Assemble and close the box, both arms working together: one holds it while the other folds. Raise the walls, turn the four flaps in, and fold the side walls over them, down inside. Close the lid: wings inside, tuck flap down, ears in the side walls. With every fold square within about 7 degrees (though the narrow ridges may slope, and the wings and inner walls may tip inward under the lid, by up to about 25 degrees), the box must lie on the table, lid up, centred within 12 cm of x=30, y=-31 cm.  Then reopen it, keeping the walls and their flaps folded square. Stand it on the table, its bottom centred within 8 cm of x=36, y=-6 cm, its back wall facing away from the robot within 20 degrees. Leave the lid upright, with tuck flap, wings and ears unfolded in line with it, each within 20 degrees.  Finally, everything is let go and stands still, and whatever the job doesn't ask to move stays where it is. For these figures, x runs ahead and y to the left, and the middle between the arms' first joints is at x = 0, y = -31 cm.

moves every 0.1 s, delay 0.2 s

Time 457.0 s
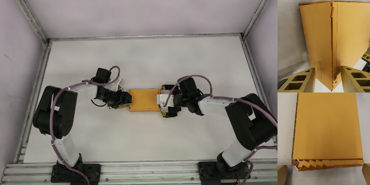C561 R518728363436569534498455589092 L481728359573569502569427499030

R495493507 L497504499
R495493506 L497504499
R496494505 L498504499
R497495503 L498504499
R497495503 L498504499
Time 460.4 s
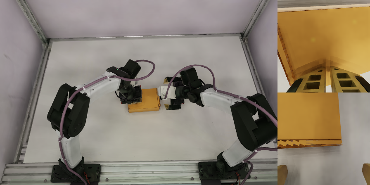C561 R522722369444574537497454589093 L489725360532595502595468507001

R504516490494501494500 L516502504502501496500
R503516489494501494500 L517504504502501496500
R502514490494501495500 L517506505502501496500
R505513492495502495500 L517505505503502496500
R506511493495502495500 L517505505503502496500
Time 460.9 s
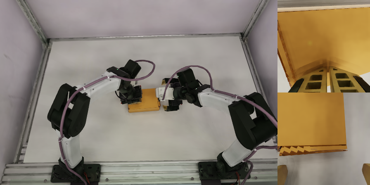C561 R520724368445576535495455589093 L489726360532595502594468508000

R508510494496502495500 L517505504502502496500
R508510494496502495500 L517505503502502496500
R508511493496502495500 L516505502501502497500
R508511493496502495500 L516505501501502497500
R507510492496501496500 L516505500501502497500
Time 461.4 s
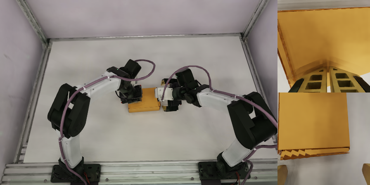C561 R519724368445576535496456590093 L489726361532595504594468508000

R506510492495501496500 L516505500500502497500
R506509492495500497500 L516505500500502497500
R504507493496500498500 L516505500501502497500
R502504495 L516505500501503497500
R501502498 L516505500501503497500
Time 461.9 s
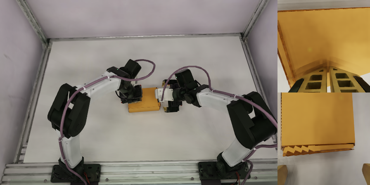C561 R520726367448579534495458591093 L489726362532595504594468508000

L516505500500503497500
L516505500500502497500
L514505498500502497500
L513506496500502497500
L511506494500503497500
L510506492501503497500
L510506492501503497500
L510506492500502497500
L510506492499502498500
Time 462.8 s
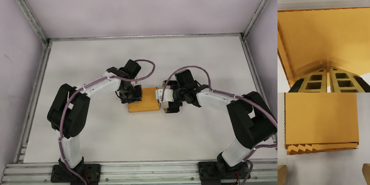C561 R521726367449579533495459591093 L489726362532595505594467508000

L510506492499502498500
L510506492499503498500
L510506492499503498500
L510506492499503498500
L510506492498502498500
L510506492498502498500
L510506492498502498500
L510506492498503498500
L510506492499503498500
L510506492499503498500
L508506490498502498500
L506505488498502498500
L506505486498502498500
L505505484498503498500
L505505485498503499500
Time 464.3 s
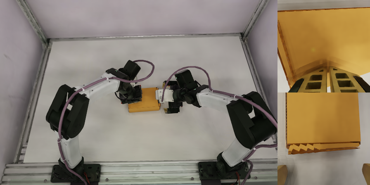C561 R521727366449579532495460591093 L489726362533594507594466507000

L505505486497503499500
L505505486496502500500
L505505486496502500500
L505505486496502500500
L506505486496503500500
L506505486496503500500
L505505486496503500500
L506505486496503500500
L505505486496502500500
L505505486496502500500
L505505486496502500500
L506505486496503500500
L504503485496503500500
L502502485496503500500
L502502485496503500500
L503502485496502500500
L503502485496503500500
L503502485496502500500
L502502485496502500500
L503502485496502500500
L503502485496503500500
L503502485496503500500
L503502485496502500500
L503502485496502500500
L503502485496503500500
L503502485496503500500
L503502485496502500500
R505496500 L503502485496502500500
R510492500 L503502484496502500500
R510493499496501500500 L503502484496503500500
R510495499492502500500 L503502483496503500500
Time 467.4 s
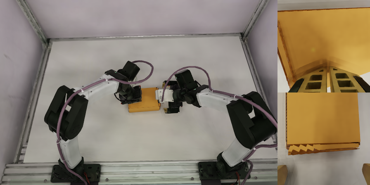C561 R521727366448579532495459591093 L489725362534593509593465507000

R507496498489503500500 L503501483496503500500
R504495500488503500500 L503501483496502500500
R503498500486504500500 L503501483495502500500
R505502498484505499500 L503500483495503500500
R506503496482505499500 L503500483495503500500
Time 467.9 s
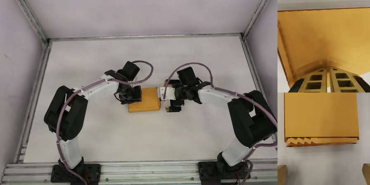C561 R523726367448581528496465594093 L489725362535593509593465507000

R506502495482505500500 L503500483495503500500
R506502495482506500500 L503500483495502500500
R506502494482506500500 L503499483495502500500
R503502494485505500500 L503499483495503500500
R501502494489504500500 L503499483495503500500
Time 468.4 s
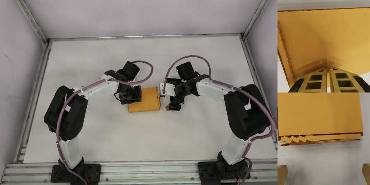C561 R523728368449584517499480598093 L489725362535593509593465506000

R499503493492503499500 L503498483495503500500
R498503495494502499500 L503498483495502500500
R497503495495502499500 L503498483495502500500
R497504495495502499500 L503498483495503500500
R495503496496502500500 L503498483495503500500
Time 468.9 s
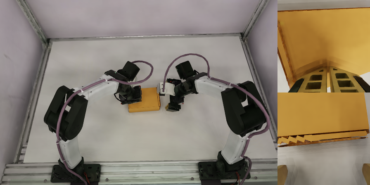C561 R523730368450585513502486599093 L489725362535593509593465506000

R494503496496501500500 L503498483495503500500
R493503497497501500500 L503498483495502500500
R494501498 L503498483495502500500
R495499499 L503498483495503500500
R497498500 L503498483495503500500
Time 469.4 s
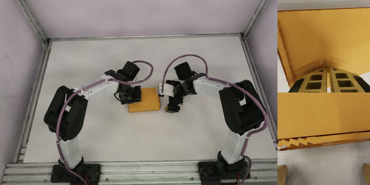C561 R523732367450586511502489599093 L489725362535593509593465506000

R497498499 L503498483495503500500
R497498499 L503498483495502500500
R498498500 L503498483495503500500
R499498501 L503498483495503500500
R500498501 L503498483495503500500
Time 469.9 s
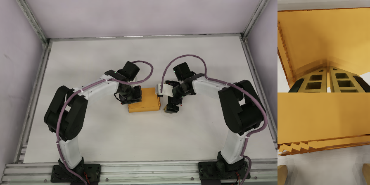C561 R522732366450586510503490599093 L489725362535593509593465506000

L503498483495502500500
L503498483495502500500
R502501498 L503498483495503500500
R501501498 L503498483495503500500
L503498483495503500500
L503498483495502500500
L503497483495502500500
L503497483495502500500
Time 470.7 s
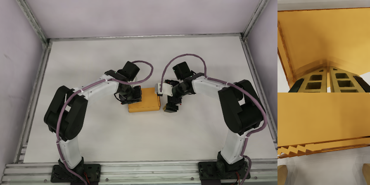C561 R521731367450586511503489599093 L489725362535593509593465506000

L503497483495503500500
L503497483495503500500
L503496483495503500500
L503496483495503500500
L503496483495502500500
L503495483495502500500
L503495483495503500500
L503495483495503500500
L503495483495503500500
L503494483495502500500
L503494483495502500500
L503494483495503500500
L503493483495503500500
L503493483495503500500
L503493483495503500500
L503493483495503500500
L503493483495502500500
L503493483495502500500
L503493483495503500500
L503493483495503500500
L503493483495503500500
L503493483495502500500
L503493483495502500500
L503493483495503500500
L503493483495503500500
L503493483495503500500
R499501500 L502496486495502500500
R498502500 L502498488495503500500
R497503500 L502500490495503500500
R497503500 L502500490495503500500
R497502500 L502501491495503500500
R497501501 L502502493495503500500
R496501501 L502503494495503500500
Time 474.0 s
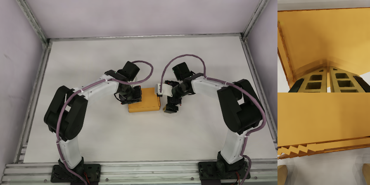C561 R521733366450586509503491600093 L489725362535593509593465506000

R496501501 L502504495496503500500
R496501502 L502504495496503500500
R497500503 L502504495496503500500
R497500503 L502504495496503500500
R497499503 L502504495496503499500
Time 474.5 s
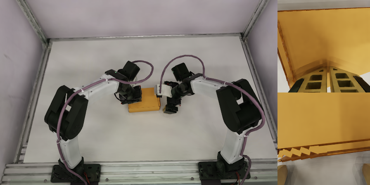C561 R521733366450586509502491600093 L489725362534594509593465507000

R497499503 L502504495496503499500
R498499504 L502504495496503499500
R498499504 L503504494496503499500
R499499504 L503504494496503499500
R500499503 L503504494496503499500
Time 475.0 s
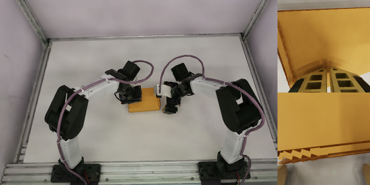C561 R520733366450586508502492600093 L489725362534594508594465507000

L503504494496503499500
L503504494496503499500
L503504494496503499500
L502504495496503499500
R501499501 L502504495496503499500
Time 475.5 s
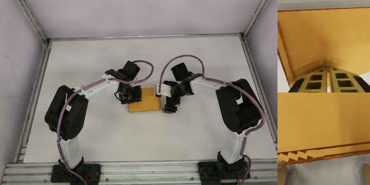C561 R520733367449586510503490599093 L489725362534594508594465507000

R501498503 L503504494496503499500
R500498503 L503504494496503499500
R499499502 L503504494496503499500
R499501500 L503504495496503499500
R498502498 L503504494496503499500
R497502498 L503504494496503499500
R497501498 L503504494496503499500
R497501499 L503504495496503499500
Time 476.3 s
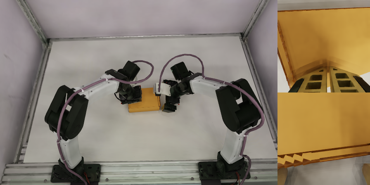C561 R519732368449585511503490599093 L489725362534594508594465507000

R497501500 L502504495496502499500
R497501500 L503504495496502499500
R497501500 L503504494496503499500
R497501500 L503504494496503499500
R496501500 L502504495496502499500
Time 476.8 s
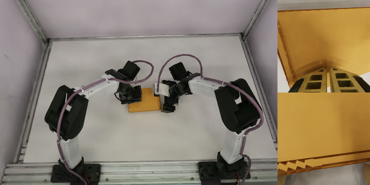C561 R518733367449586510503490599093 L489725362534594508594465507000

R496501501 L502504495496502499500
R496500501 L503504495496503499500
R496500501 L503504494496503499500
R496499500 L503504494496503499500
R496499500 L503504495497503499500
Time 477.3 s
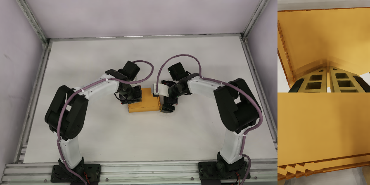C561 R517733367450586510503490599093 L489725362534594508594465507000

R496499500 L503504495496503499500
R496499500 L502504495496502499500
R496499500 L502504495496502499500
R496498500 L503504494496503499500
R496498500 L503504494496503499500
R496498500 L503504494497503499500
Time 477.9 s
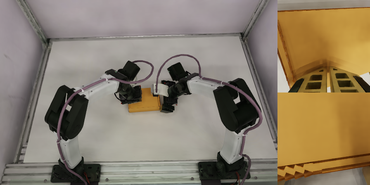C561 R517733367451587510503490599093 L489725362534594508594465507000

R496498500 L502504495496502499500
R496498500 L502504495496502499500
R496498500 L502504495496502499500
R496498500 L503504494496503499500
R495498500 L503504494496503499500
R494498500 L503504494497503499500
R494498498 L503504495496502499500
R494498497 L502504495496502499500
R494498495 L502504495496502499500
R494498493 L502504495496502499500
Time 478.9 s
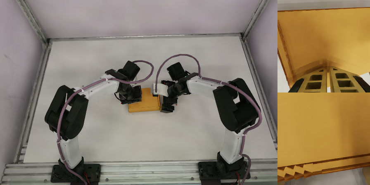C561 R517733367452587510504491599093 L489725362534594508594465507000

R495497491 L503504494496503499500
R495496489 L503504494497503499500
R495495487 L503504494497503499500
R496494485 L503504495497502499500
R496492483 L503504495497502499500
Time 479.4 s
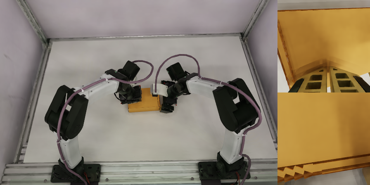C561 R517733367453587510505491599093 L489725362534594508594465507000

R495489483501498503500 L503504494497502499500
R495485485501498503500 L503504494497503499500
R496483485501498504500 L503504494497503499500
R496481485501498504500 L503504495497502499500
R496479484500498505500 L503504495497502499500
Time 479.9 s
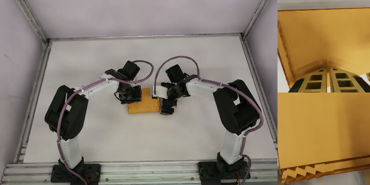C561 R517734365454588510505491599093 L489726362534594508594465507000

R496477485500498505500 L503504495497502499500
R496476487501499505500 L503504495497502499500
R500480490501499504500 L503504494497503499500
R504485493502498502500 L503504495497503499500
R505488493502497502500 L503504495497502499500
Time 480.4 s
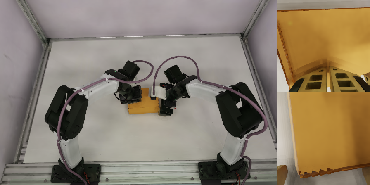C561 R515730362452587510505492600093 L489725362534594508594465507000

R505489492502497502500 L503504494497502499500
R505489493502497502500 L503504495497503499500
R505489493502497502500 L503504495497502499500
R505491493501497501500 L503504495497502499500
R505496495 L503504494497503499500
R508504496 L503504495497503499500
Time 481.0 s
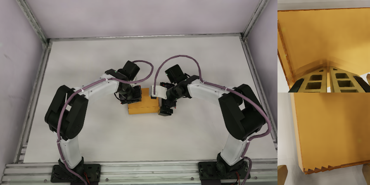C561 R514727361450586510505491599093 L489725362534594508594465507000

R510510497498501496500 L503504494497502499500
R509509498498502496500 L503504495497502499500
R507507499498502496500 L503504494497502499500
R506505500499502497500 L503504494497502499500
R505505501499502497500 L503504494497503499500
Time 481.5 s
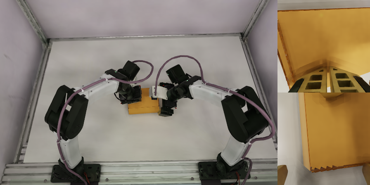C561 R514726359448585509502490599093 L489725362534594508594465507000

R504504502500502497500 L503504495497502499500
R504504502 L503504494497502499500
R503503502 L503504495497503499500
R501502501 L503504494497503499500
L503504494497503499500
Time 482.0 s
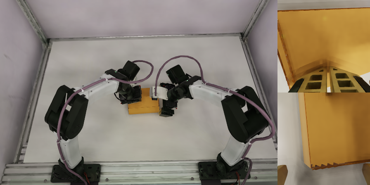C561 R515726359450586510502490599093 L489725362534594508594465507000

L503504494497502499500
L503504495497502499500
R506500501 L503504495497502499500
R513499501 L503504494497503499500
R518503505 L503504494497503499500
R520506508 L503504495497502499500
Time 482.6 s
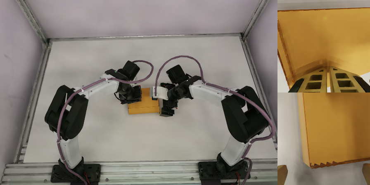C561 R516726360451586510503490599093 L489725362534594508594465507000

R511511510 L503504494497502499500
R503515511499497502500 L503504494497503499500
R496514507499496502500 L503504495497502499500
R490508509501496504500 L503504495497502499500
R486500513504497505500 L503504494497503499500
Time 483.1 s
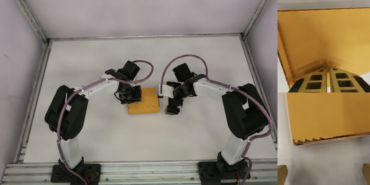C561 R523731363454588510506492600093 L489725362534594508594465507000

R483497515504497506500 L503504495497503499500
R480495514504497506500 L503504494497502499500
R478493513505497506500 L503504494497503499500
R478492510505497506500 L503504494497503499500
R476493508504498505500 L503504495497502499500
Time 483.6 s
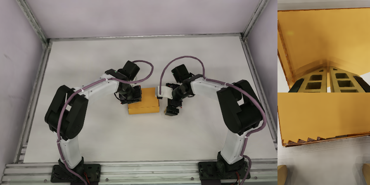C561 R523734364455589508505494600093 L489725362534594508594465507000

R476493509503498505500 L503504495497502499500
R479494510503499505500 L503504494497503499500
R483494510503499505500 L503504494497503499500
R487494509503499504500 L503504494497502499500
R487494509503499504500 L503504495497502499500
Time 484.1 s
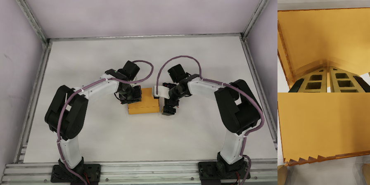C561 R519734364454588508504493600093 L489725362534594508594465507000

R487494509503499504500 L503504495497502499500
R487495508503499504500 L503504494497503499500
R489496507503499504500 L503504495497503499500
R492497504502499503500 L503504495497502499500
R494497503502499503500 L503504494497502499500
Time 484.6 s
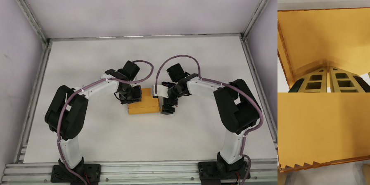C561 R517733365453588509504492600093 L489725362534594508594465507000

R494497503501499503500 L503504494497503499500
R494497503501499503500 L503504495497502499500
R495497503501499503500 L503504495497502499500
R495496502 L503504495497503499500
R495496502 L503504494497502499500
R495496502 L503504495497502499500
R495496502 L503504494497502499500
R495496502 L503504494497503499500
R495497502 L503504494497503499500
R496497502 L503504495497502499500
R496497502 L503504494497502499500
R496496501 L503504495497502499500
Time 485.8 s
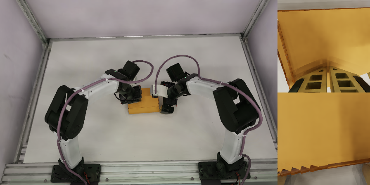C561 R517733366452587509503491600093 L489725362534594508594465507000

R496496501 L503504495497502499500
R496497501 L503504494497503499500
R495497500 L503504494497502499500
R494498500 L503504494497502499500
R494498498 L503504494497502499500
R495498497 L503504494497502499500
R495497495 L503504494497503499500
R495496493 L503504495497502499500
R495495491 L503504495497502499500
R495494489 L503504494497502499500
R495492487 L503504494497503499500
R496491485 L503504494497503499500
R496488483 L503504494497502499500
R496487481 L503504494497502499500
R496484480 L503504494497502499500
R496482480 L503504494497503499500
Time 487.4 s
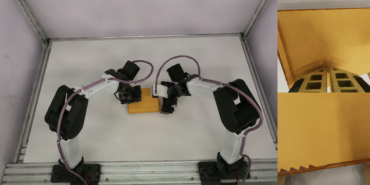C561 R517733366451587510503490599093 L489726362534594508594465507000

R497481481 L503504494497502499500
R497479482 L504504494497502499500
R498478483 L504504494497503499500
R498477484 L504504494497503499500
R498476486 L504504494497502499500
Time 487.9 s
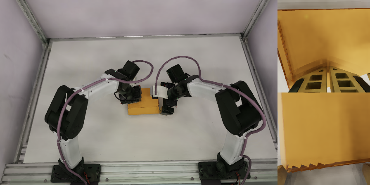C561 R516732364451587510503490599093 L489726362534594508594466507000

R498476488 L504504494497502499500
R497479489 L504504494497502499500
R498481490 L504504494497502499500
R500483491 L504504494497503499500
R504486492 L504504494497502499500
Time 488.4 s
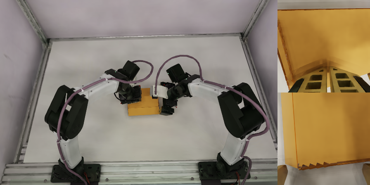C561 R515729362450586509503491600093 L489725362534594508594466507000

R505487493 L504504494497503499500
R505487493502499497500 L504504494497502499500
R505490493502499497500 L504504494497503499500
R511499495500501495500 L504504494497503499500
R516510496497502493500 L504504494497503499500
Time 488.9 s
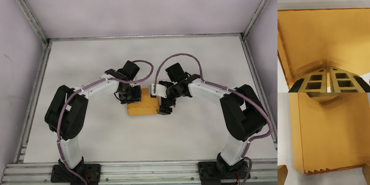C561 R512724361446583510503490599093 L489725362534594508594466507000

R516514496496502492500 L504504494497502499500
R513513497497502493500 L504504494497502499500
R510510499498502495500 L504504494497503499500
R508508501499502497500 L504504494497503499500
R506507501499502498500 L504504494497502499500
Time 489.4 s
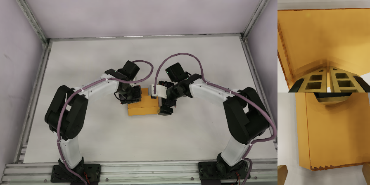C561 R513723360448585509501490599093 L489725362534594508594466507000

R504506500 L504504494497503499500
R501506499 L504504494497502499500
R500506498 L504504494497502499500
R500506498 L504504494497503499500
R500505498 L504504494497503499500
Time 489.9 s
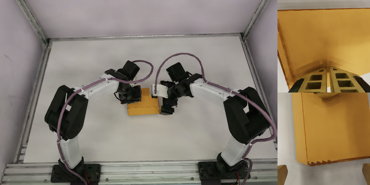C561 R515723360450586511503489599093 L489725362534594508594466507000

R500504498 L504504494497502499500
L504504494497502499500
L504504494497503499500
R498499501 L504504494497502499500
R498499501 L504504494497503499500
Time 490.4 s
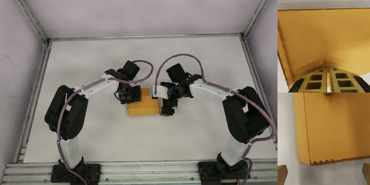C561 R515725360451586509503491600093 L489725362534594508594466507000

R498499501 L504504494497502499500
R498499501 L504504494497502499500
R498499501 L504504494497502499500
R498499501 L504504494497502499500
R498499501 L504504494497503499500
R498499501 L504504494497502499500
R503491494504500499500 L504504494497502499500
R508483487507500497500 L504504494497502499500
R507481487513501495500 L504504494497503499500
R501474492518501495500 L504504494497502499500
R496476498521501495500 L504504494497503499500
R496480503522502494500 L504504494497502499500
